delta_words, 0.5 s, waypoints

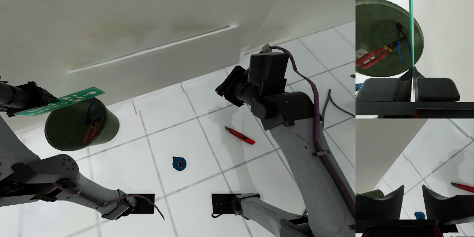R 164 435 273, -10 68 73, 85 44 -29, 44. L -453 430 234, -24 93 28, -34 -35 87, 2. Camera 696, -1 93 36, 100 1 0

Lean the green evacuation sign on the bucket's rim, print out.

R open 1 L left 2 down 6 away 6 tipnear 1 tipleft 1 close 2
